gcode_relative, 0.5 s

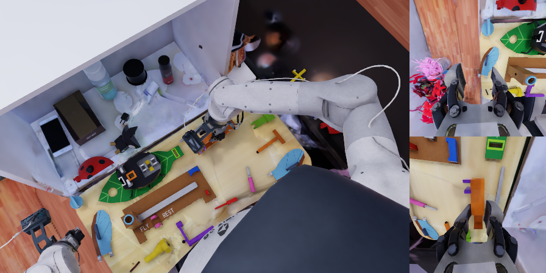R 404 -168 63, -1 26 -97, 100 6 0, 28. L 365 351 142, 42 0 -91, 0 -100 0, 59. Camera 131 39 1150, 25 -17 -95, -57 -82 0

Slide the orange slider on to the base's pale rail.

T1 G91 G1 X-9.9 Y5.4 Z45.5 A-0.1 B0.5 C-0.9 S0.0
T2 G91 G1 X0.0 Y0.0 Z0.0 A0.0 B0.0 C0.0 S60.4
